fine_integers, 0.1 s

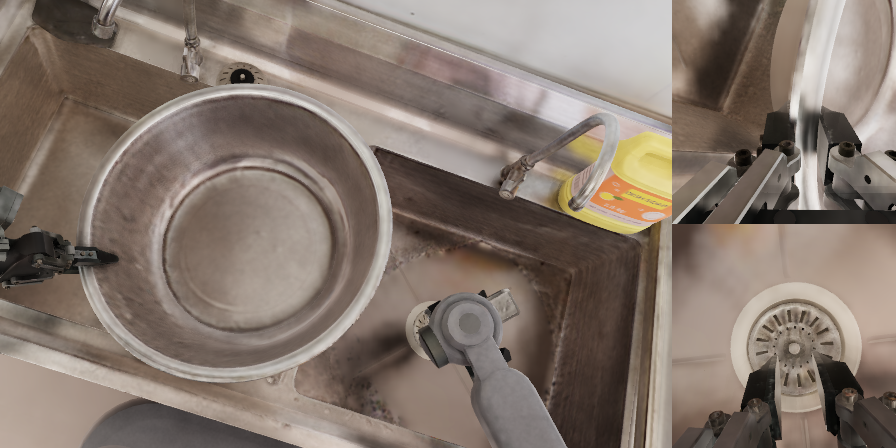R 390 -286 -171, 20 -19 -96, -70 -71 0, 24. L 268 232 99, 37 -68 -63, 40 -50 77, 13. Camera 139 49 863, 34 -9 -94, 29 -94 19
38989,-28598,-17053,27876,-11428,3957,2426,26773,23168,9923,21571,6788,2096,1264

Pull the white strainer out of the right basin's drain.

38912,-28807,-17174,27813,-11371,3927,2533,26758,23161,9924,21567,6795,2095,0
